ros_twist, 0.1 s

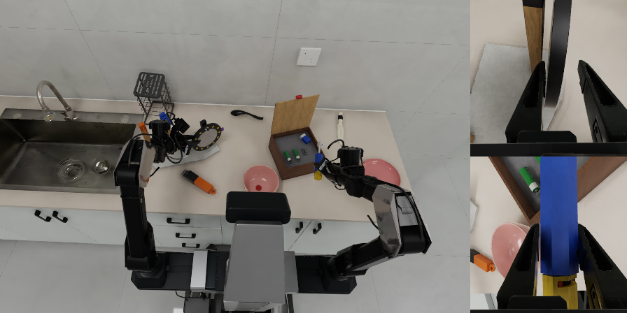R 328 -270 186, 64 27 -72, -32 -76 -57, 29. L 470 211 148, 56 -68 -48, -74 -67 7, 27. Camera -172 47 1051, 53 0 -85, 2 -100 2

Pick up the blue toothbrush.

right_twist: {linear: {x: 0.068, y: 0.133, z: 0.006}, angular: {x: 0.50, y: 0.04, z: 0.16}}
right_gripper: {position: 0.000}
left_twist: {linear: {x: -0.063, y: 0.054, z: 0.036}, angular: {x: -0.09, y: 0.05, z: 0.03}}
left_gripper: {position: 0.028}
